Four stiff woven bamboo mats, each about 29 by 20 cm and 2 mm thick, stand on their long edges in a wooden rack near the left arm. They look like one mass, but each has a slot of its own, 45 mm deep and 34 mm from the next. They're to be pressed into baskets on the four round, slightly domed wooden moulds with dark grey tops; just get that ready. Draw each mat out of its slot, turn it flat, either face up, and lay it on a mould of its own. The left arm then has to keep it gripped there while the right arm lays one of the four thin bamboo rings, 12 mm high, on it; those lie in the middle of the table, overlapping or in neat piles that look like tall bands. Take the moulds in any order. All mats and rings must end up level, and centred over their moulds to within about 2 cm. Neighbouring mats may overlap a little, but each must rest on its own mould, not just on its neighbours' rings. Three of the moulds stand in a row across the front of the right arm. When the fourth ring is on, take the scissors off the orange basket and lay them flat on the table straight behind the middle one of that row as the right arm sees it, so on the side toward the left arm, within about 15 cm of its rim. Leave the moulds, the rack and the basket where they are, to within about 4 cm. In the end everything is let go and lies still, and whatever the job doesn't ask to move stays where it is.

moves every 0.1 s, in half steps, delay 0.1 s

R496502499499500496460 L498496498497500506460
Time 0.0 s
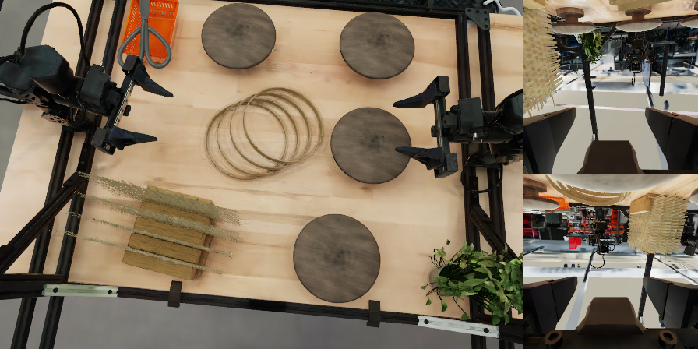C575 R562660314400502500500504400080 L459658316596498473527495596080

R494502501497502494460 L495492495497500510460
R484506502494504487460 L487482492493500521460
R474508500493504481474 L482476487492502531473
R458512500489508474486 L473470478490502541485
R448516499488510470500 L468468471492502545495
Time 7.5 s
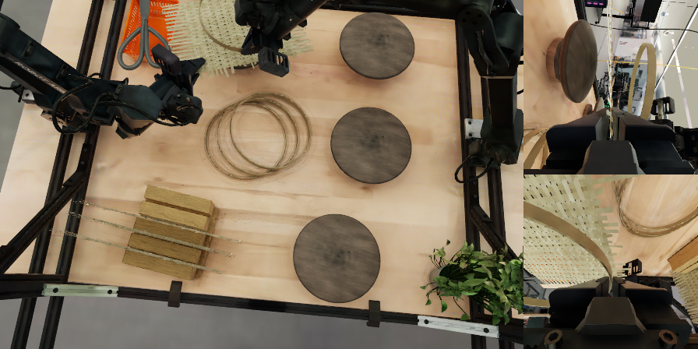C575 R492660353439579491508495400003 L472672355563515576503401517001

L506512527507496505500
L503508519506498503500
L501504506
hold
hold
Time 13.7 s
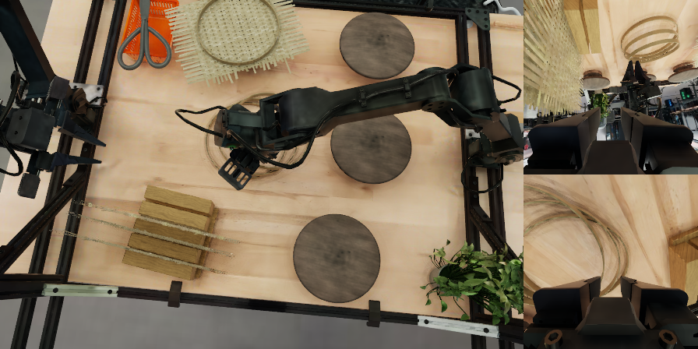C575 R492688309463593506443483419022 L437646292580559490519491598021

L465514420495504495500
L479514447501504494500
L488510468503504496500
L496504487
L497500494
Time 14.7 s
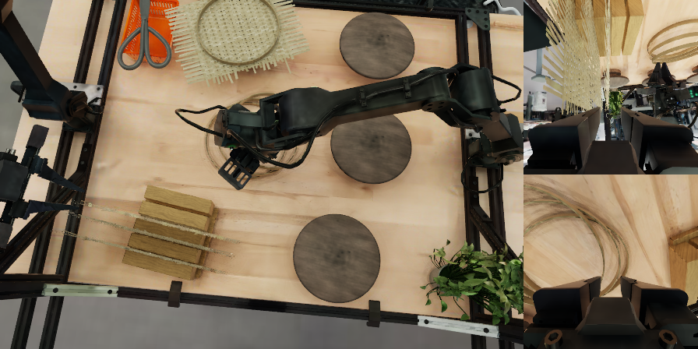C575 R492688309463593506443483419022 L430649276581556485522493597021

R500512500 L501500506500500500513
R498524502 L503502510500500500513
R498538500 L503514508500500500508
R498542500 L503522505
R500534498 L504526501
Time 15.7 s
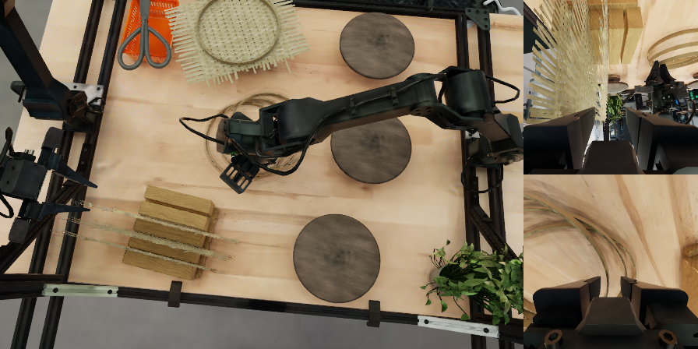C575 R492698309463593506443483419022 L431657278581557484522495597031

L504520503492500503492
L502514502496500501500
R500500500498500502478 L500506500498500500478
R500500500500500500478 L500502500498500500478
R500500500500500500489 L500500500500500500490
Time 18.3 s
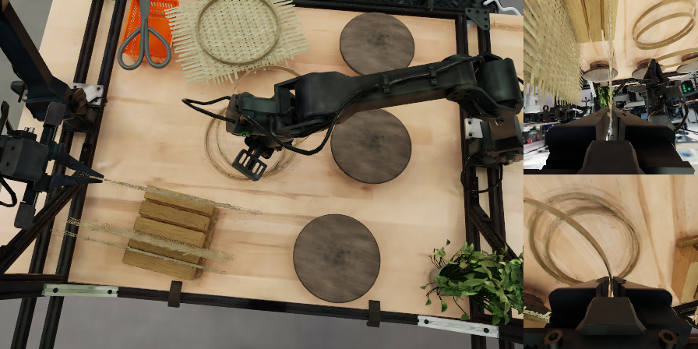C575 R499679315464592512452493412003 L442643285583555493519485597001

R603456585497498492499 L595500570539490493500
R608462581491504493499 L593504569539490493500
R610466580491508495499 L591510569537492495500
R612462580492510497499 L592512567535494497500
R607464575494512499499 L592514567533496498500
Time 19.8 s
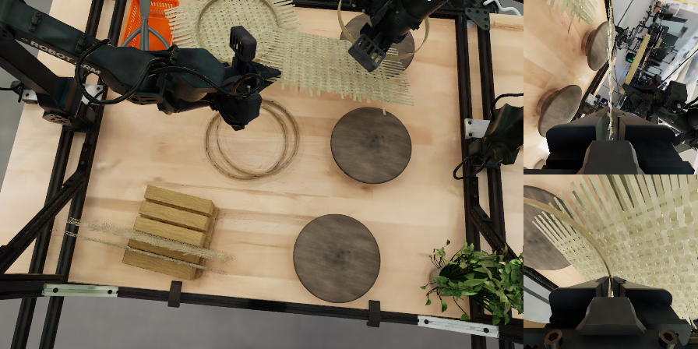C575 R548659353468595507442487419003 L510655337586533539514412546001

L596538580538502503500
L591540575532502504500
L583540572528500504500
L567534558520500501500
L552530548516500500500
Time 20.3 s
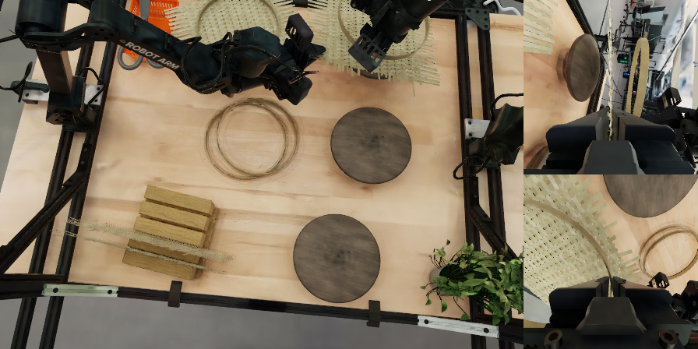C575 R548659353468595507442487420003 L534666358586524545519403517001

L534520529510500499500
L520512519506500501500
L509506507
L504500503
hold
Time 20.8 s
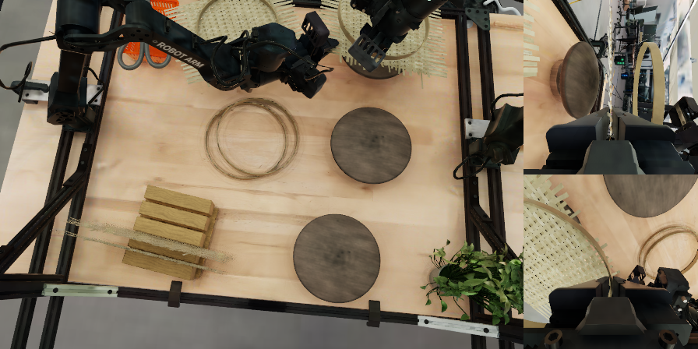C575 R548659353468595507442487420003 L540671364586522547519402511001

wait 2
R504508503 L501502492
R505514505 L502504486
R514534514500498498499 L504524484
R521550521 L503540492498498498500
R525562526498500498499 L500546498
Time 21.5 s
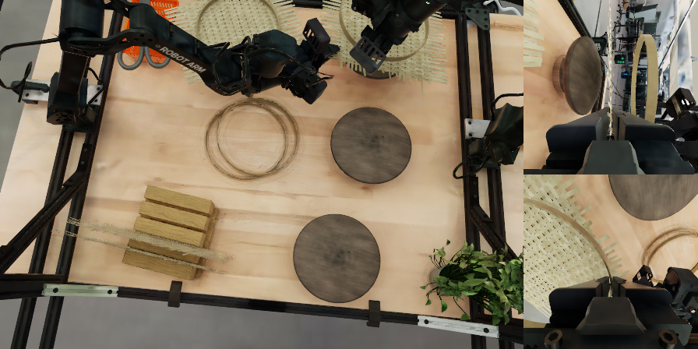C575 R550662354469595507442487419003 L541672362586522546519402510001

R525564526 L500542500
R518554519 L500530498
R509546509 L500518500
R501534504 L498512500
R500530502 L498510500
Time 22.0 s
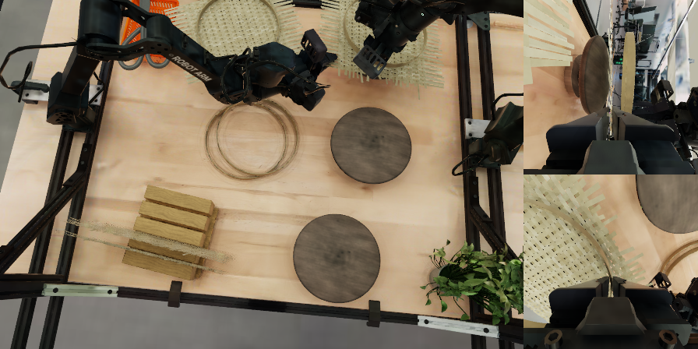C575 R555677359470595506442487420003 L541679362586520547517402511001

R500522500 L498508500
R500518500 L498506500
R500510500498498498521 L498506500
R500506500498498498521 L498506500
R500502500500500500516
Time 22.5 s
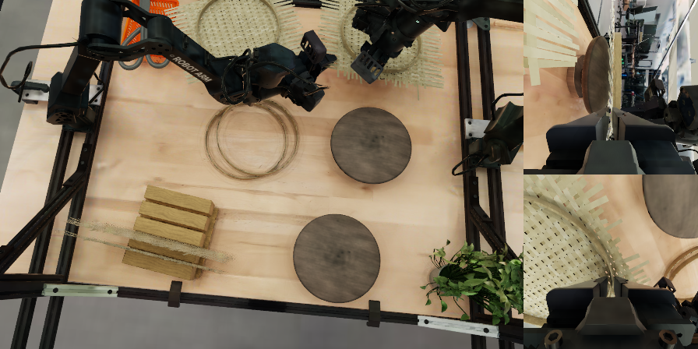C575 R555681359470595506442487419006 L541681362586521547518402511001

hold
hold
hold
hold
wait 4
L500500500500502500540
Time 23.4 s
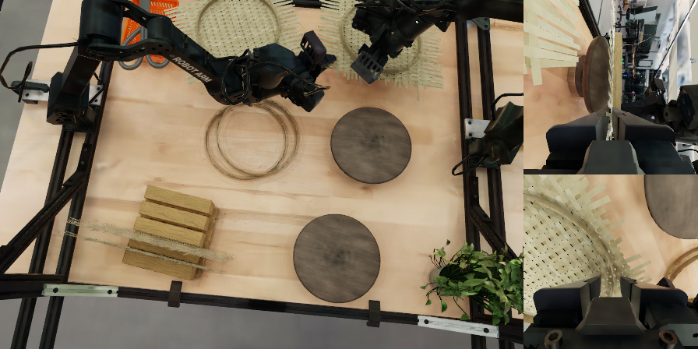C575 R555681359470595506443487419022 L541681361586521547518402511001

L500502502500500500540
L500498500500500500540
L500498500500500500540
L500496500500500500527
L500500500500500500513
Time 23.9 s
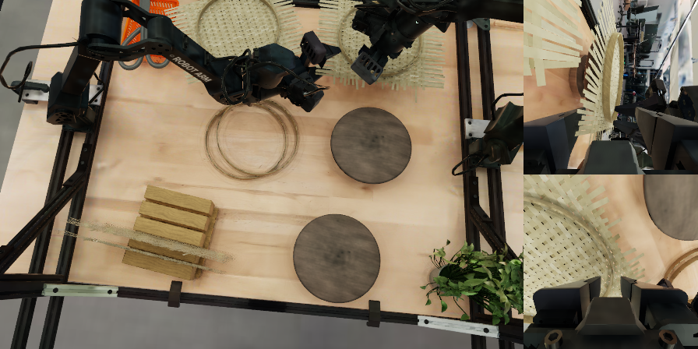C575 R555681359470595506443487419022 L541681361586522546519402511062

L502498500
hold
hold
hold
L493500489
L487500474
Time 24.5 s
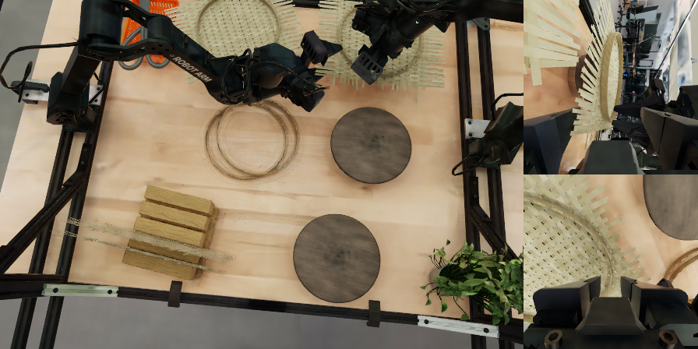C575 R555681359470595506443487419022 L541681361586522546518402511069

R500494500 L480498457
R500488500 L475498448
R500476500 L471486444497498504500
R500468500 L472474442495496505500
R498470498 L466468439490490513500
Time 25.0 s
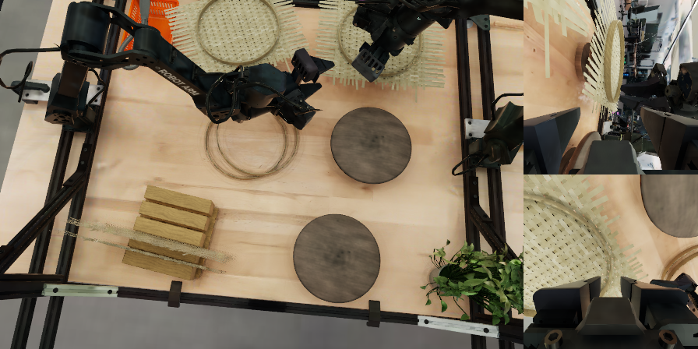C575 R555678359470595506443487419022 L535679350585523547520403512069

R495478495500498500500 L461470434485486520500
R484492484500492498500 L456470437485484524500
R473500474500490498500 L454470441487486524500
R459508458501484496500 L449470449489486525460
R450512451501480496500 L446468450489486523460
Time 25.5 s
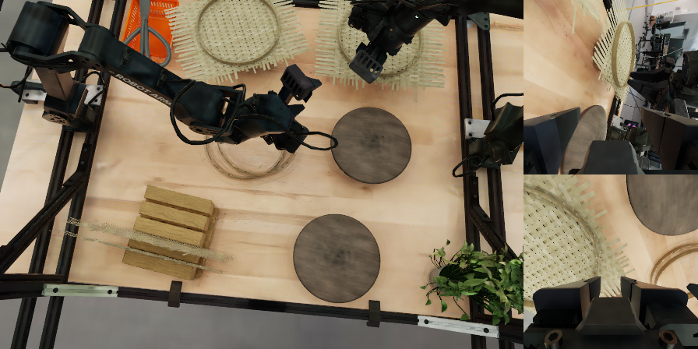C575 R551675355471596504447487416022 L525671334574542553534409525064

R439518441501476496500 L440464451489486521464
R436522437501476496500 L436462451489488519483
R433522432502476498500 L430460452489488519494
R431520432502476500500 L426460449489488519500
R431520432504476501500 L421460447486488516500
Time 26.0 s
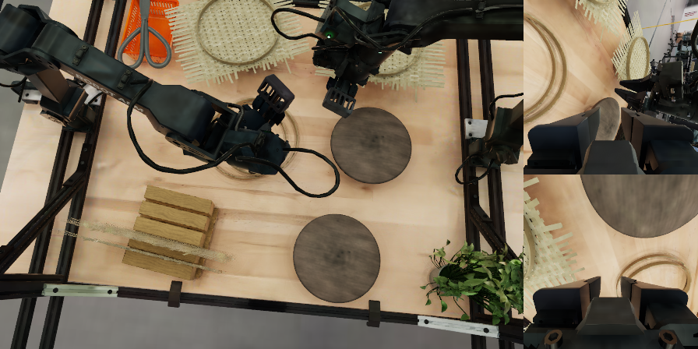C575 R537679341473596499464489408022 L512663323560557556545418536022

R431522432504476501500 L415460442484488514500
R433522432504476503500 L409464431481488509500
R431522432504478503500 L404468420475488505500
R433522432505478505500 L401474412468490498500
R433522430505478505500 L400478405463492493500
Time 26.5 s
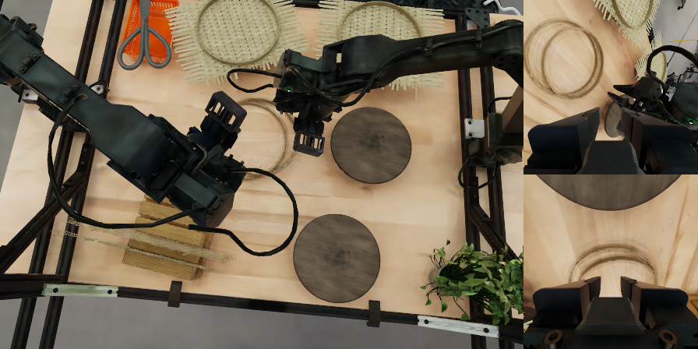C575 R520685324473596496483491402022 L490653307548570552547429552022

R439522433505478505500 L402480404458496484500
R440520437503480506500 L404480406454500480500
R449516449503484506500 L407480416449504475500
R455514458503486506500 L407478425445504472500
R464512465503490505500 L403478440441502476500
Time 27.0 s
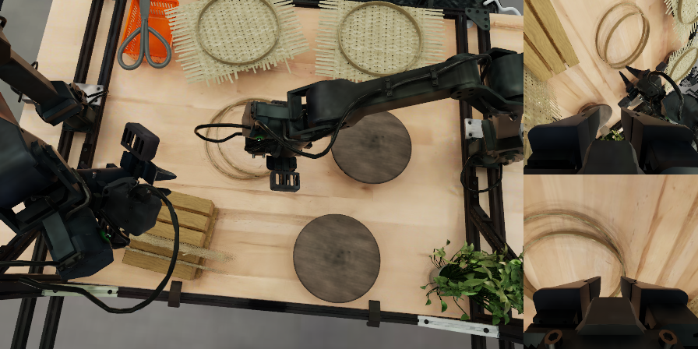C575 R504691307469595494502495400022 L464647282560577521536450579022

R472510472503492505500 L398480450438500481500
R482506483502494502500 L399498460447492501500
R487502488 L398514462457488518500
R495500495 L419524471476484529500
L440526478492484531500
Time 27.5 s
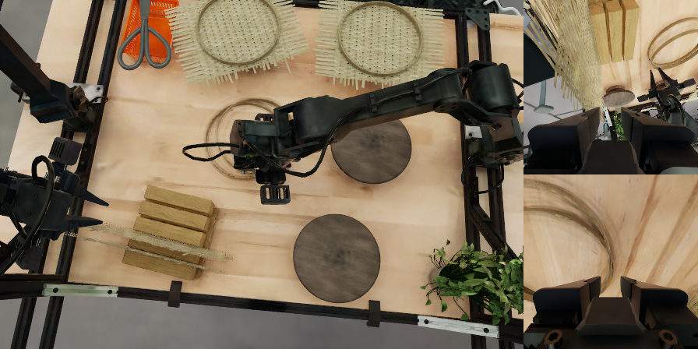C575 R499693302467594494508497400022 L439646270563577492528487595022

L464520485501490524500
L477514491502492516500
L490506497501496506500
hold
hold
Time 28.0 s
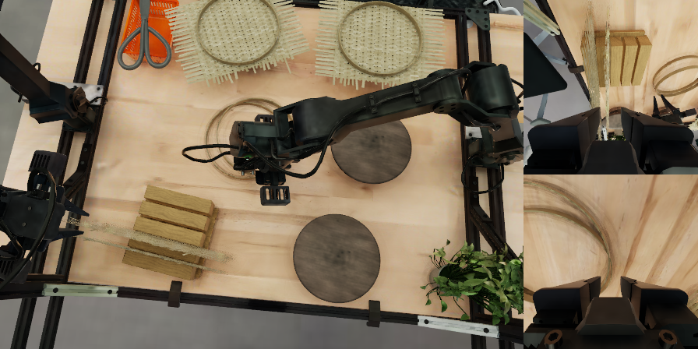C575 R499694301467594494508497400022 L432650267551586495522492597022

hold
hold
R498512498 L501502506500500500512
R498526500 L504504513500500500512
R498536500 L503512508500500500508
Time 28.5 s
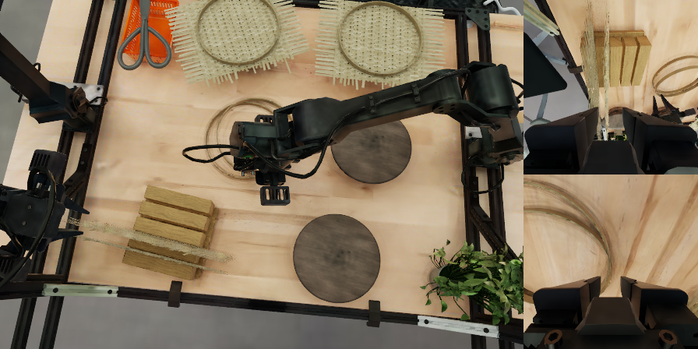C575 R499695301467594494508497400022 L432650268551586495522492597029

R498540500 L502522502
R500532500 L500526500
R500520500 L500526502
R500508500 L500526502496500501500
L500528502
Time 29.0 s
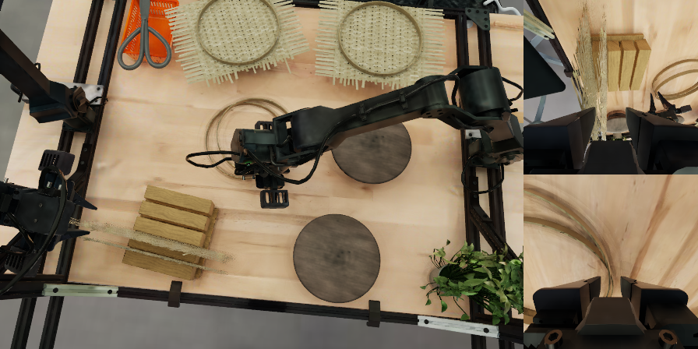C575 R499702301467594494508497400022 L432655269551586495522492597033

L502526502492500503488
L502526502488500502488
L502518502490500503492
L500512502494500501500
R498498500500500502478 L500504502498502500478
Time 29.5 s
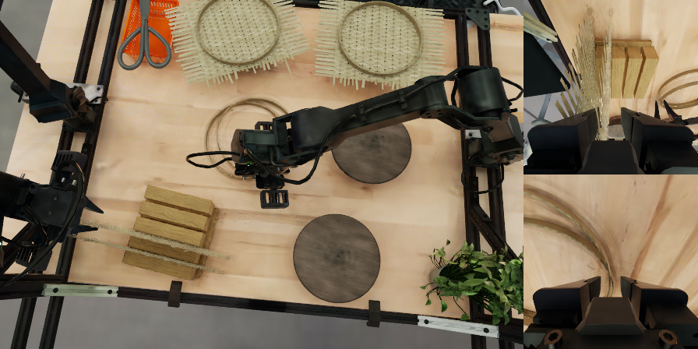C575 R499702301467594494508497400022 L433661270550586489522499598022

R498498500500500502478 L500502500500500500478
R500502500500500500489 L500500498500500500490
hold
hold
hold
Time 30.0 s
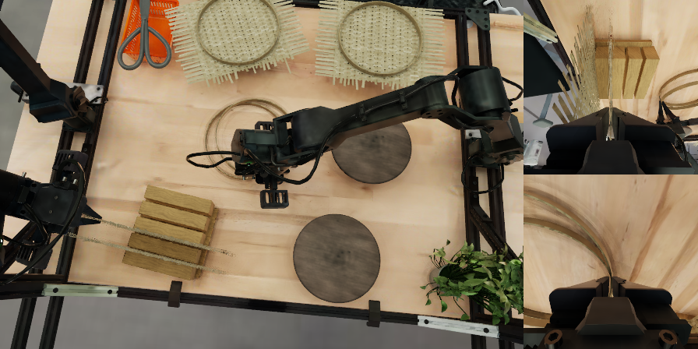C575 R499702302466594494508497400003 L433661270550586488523500597001

R502496500 L498492500
R500490500 L498484500
R500480500 L500462500
R500470500 L500446502
R500464500 L500434502
R500464500 L500432502
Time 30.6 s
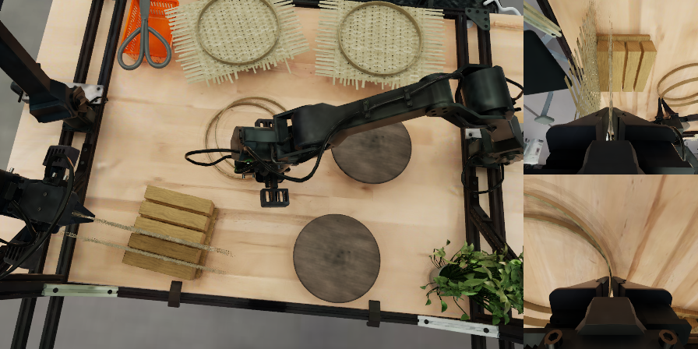C575 R499699302467594495508497400003 L432655270550586488523500597001

R500474500 L500448500
R500484500 L500466500
R500492500 L500486500
R500496500 L500494500
hold
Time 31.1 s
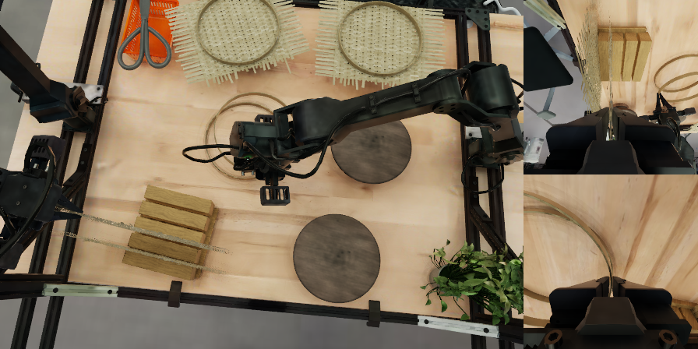C575 R499694301467594495508497400003 L432644270550586488523500597001

hold
R506490501502500498499 L512500504503500496500
R514482502505502497499 L523498507507502495500
R530462502509506493499 L554496518518504488500
R546446504512508489499 L579494525525506481500
R572432508510518489499 L602498536536508477500
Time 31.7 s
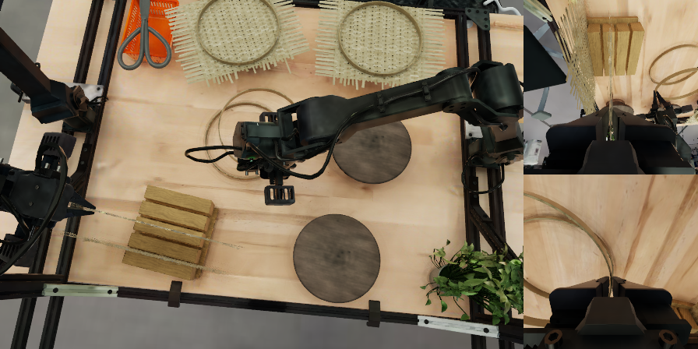C575 R503689302470595499506501400002 L440644272554584494524491597001

R588428508505526491499 L613504542543508478500
R600442508499536494499 L619514545549510481500
R602454506492542499499 L621520545549510481500
R602464504487546504499 L617528542549510482500
R602466506485546506499 L616532540549508484500
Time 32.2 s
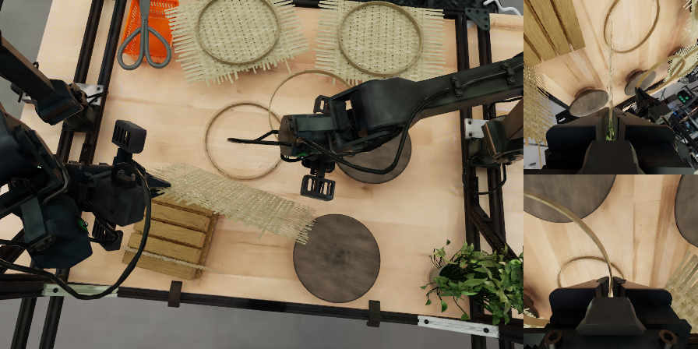C575 R525673304476597507479501402002 L468647283568571518528452583001

R594470505487542508499 L613534542546506486500
R586472504489538509499 L611534542544504486500
R570476502491532507499 L609534543542502486500
R556482504491526505499 L605534545542500488500
R536490503494516503499 L603532542542498490500
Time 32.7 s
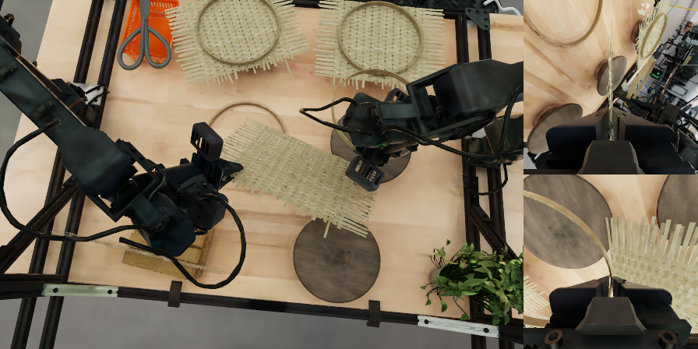C575 R547665305471596507448490415003 L496656294576552539524421557001

R524494501496510501499 L599532542542498492500
R510498499 L597532542539498493500
L598534538537498493500
L592534537533498496500
L584534534531498498500
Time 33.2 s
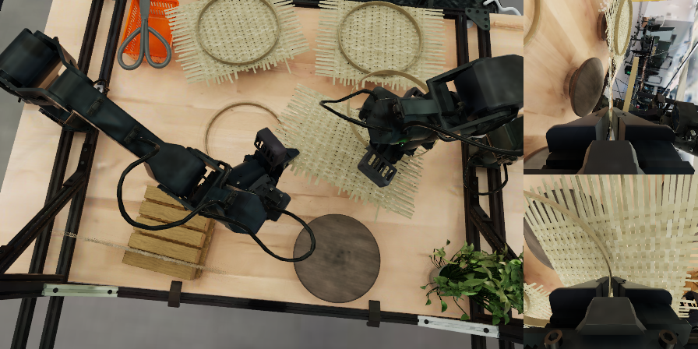C575 R551664305471595506443488419003 L520665304578531554519406527001

L567528527524500499500
L553524523520500501500
L534516517514500502500
L523510509508500499500
L510504503
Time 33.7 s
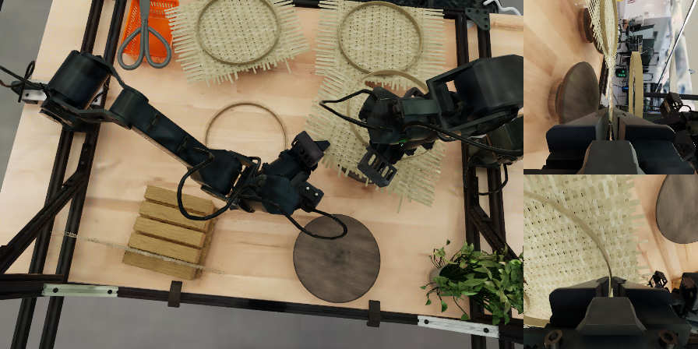C575 R551664305471595506443488419003 L534671310578522558520402510001

L504498501
hold
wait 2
R497508495 L500514500
R493516489 L500530498
R483536475 L500546498
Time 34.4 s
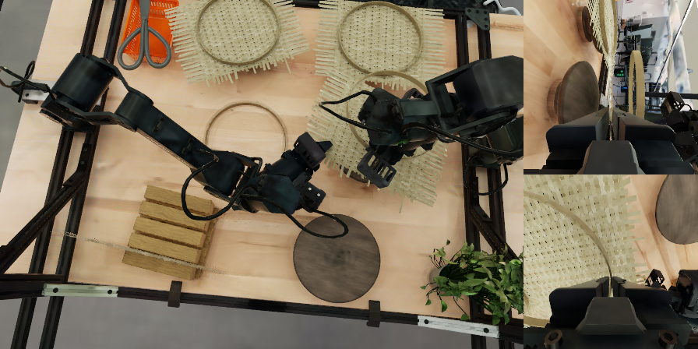C575 R550665304471595506443488419003 L535673310579521558519402509001

R476552466 L500550498
R480556471 L500540498
R485550480 L500524498
R491540491 L498512498
R498534498 L498508500
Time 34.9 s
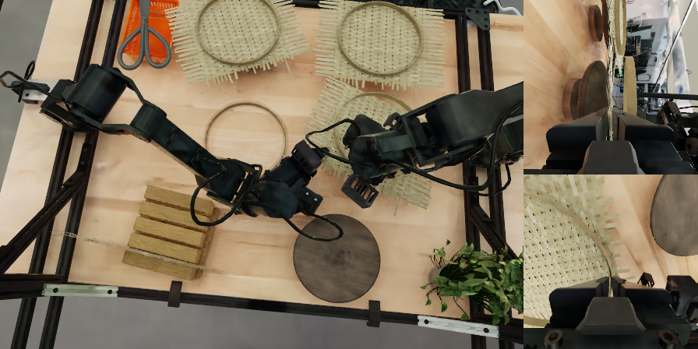C575 R546676298471595506443488419003 L535681310578520559518402510001

R500526500 L498506500
R500520500 L500506502
R500510500500500502521 L500506500
R500504500500500502521
R500502500500500500516
